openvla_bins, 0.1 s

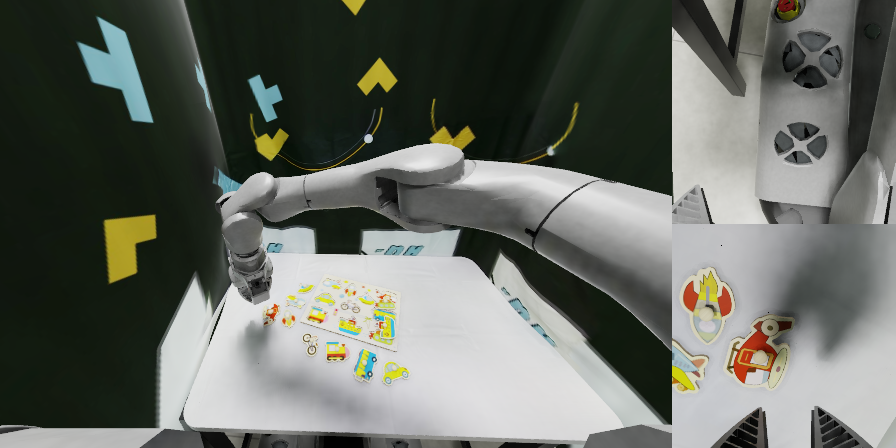R -237 218 626, -17 68 71, -86 25 -45, 29. L -199 645 378, 0 72 70, 99 -9 9, 119. Base. Camera 598, 1 -86 -51

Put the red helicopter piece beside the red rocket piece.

128 128 128 128 128 128 63 128 128 128 128 128 128 254 128 128 128
